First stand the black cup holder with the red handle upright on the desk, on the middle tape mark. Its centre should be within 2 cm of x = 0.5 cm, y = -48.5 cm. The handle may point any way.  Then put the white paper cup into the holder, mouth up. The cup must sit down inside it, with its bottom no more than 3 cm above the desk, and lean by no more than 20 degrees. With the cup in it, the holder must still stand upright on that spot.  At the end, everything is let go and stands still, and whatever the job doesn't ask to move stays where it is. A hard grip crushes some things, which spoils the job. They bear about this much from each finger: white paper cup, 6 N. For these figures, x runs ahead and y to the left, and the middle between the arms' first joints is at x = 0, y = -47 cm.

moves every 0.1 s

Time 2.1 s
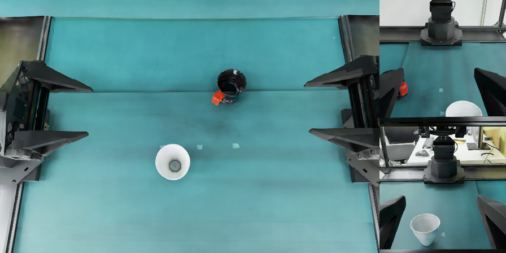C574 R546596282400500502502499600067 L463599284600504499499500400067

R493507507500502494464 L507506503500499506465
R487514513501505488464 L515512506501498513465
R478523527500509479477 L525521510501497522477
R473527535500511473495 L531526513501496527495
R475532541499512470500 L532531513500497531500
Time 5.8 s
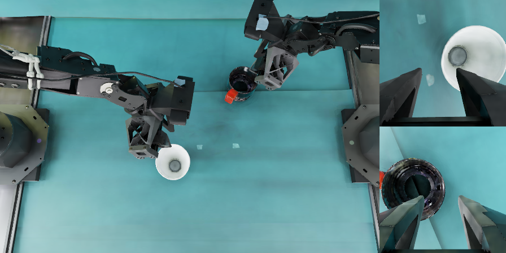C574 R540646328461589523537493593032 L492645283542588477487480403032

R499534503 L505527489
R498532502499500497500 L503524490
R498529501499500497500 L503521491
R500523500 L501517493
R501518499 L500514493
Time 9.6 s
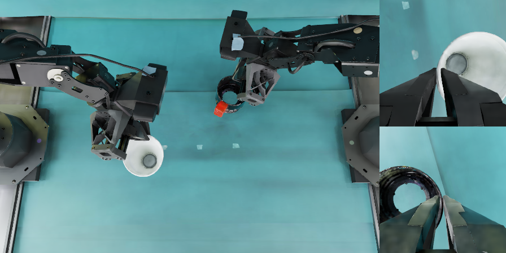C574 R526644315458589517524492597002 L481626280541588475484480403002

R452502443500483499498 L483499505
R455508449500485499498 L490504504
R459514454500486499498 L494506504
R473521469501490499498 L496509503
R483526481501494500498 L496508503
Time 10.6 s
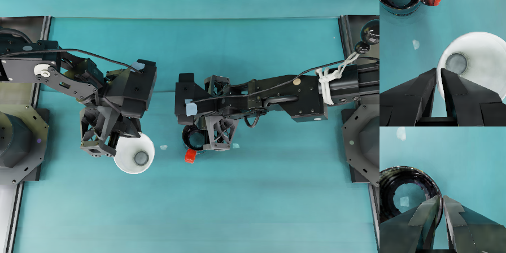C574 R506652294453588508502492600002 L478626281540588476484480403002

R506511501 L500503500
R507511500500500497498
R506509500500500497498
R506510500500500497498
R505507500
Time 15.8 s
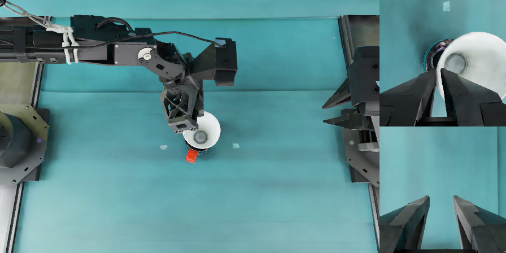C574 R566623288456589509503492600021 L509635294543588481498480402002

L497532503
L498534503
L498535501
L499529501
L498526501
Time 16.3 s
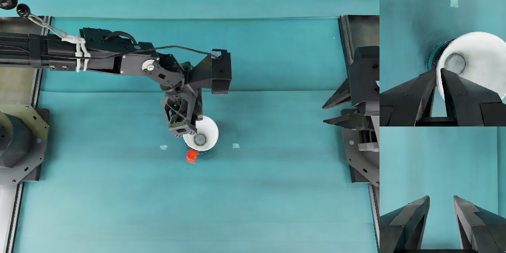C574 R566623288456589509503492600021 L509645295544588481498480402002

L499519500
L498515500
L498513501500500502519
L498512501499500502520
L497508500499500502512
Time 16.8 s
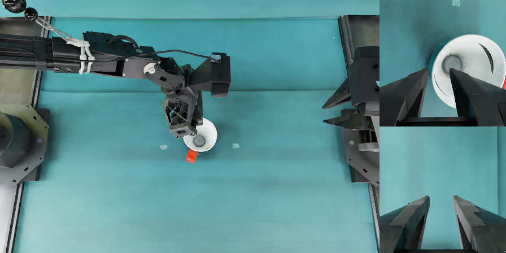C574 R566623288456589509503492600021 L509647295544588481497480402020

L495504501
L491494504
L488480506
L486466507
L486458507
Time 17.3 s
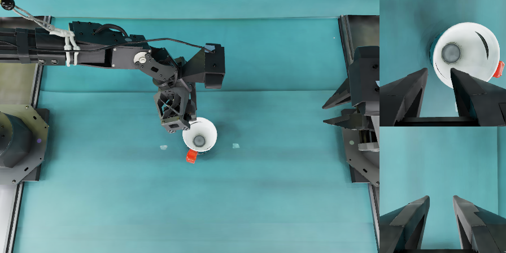C574 R566623288456589509503492600021 L505640296543588480498479402021

L489457505
L493456505
L497471504
L500486503
L502496502
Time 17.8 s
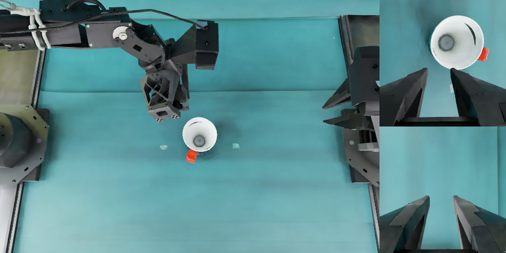C574 R566623288456589508503492600021 L501628297542588480497480402021

L502498502
L502498501
L502498501
L502499502
hold
hold
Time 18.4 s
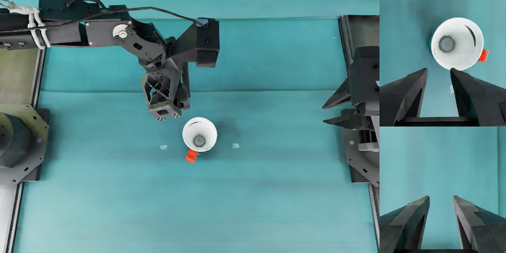C574 R566623288456589508503492600021 L502627298543588481498480402021

hold
hold
hold
hold
hold
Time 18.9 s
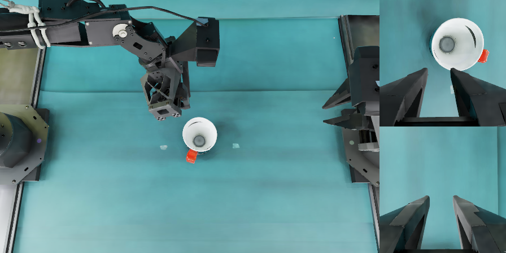C574 R566623288456589508503492600021 L502627298543588481498480402021

hold
hold
hold
hold
hold
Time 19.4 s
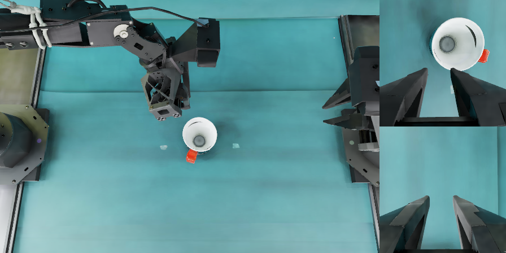C574 R566623288456589508503492600021 L502627298543588481498480402021

done
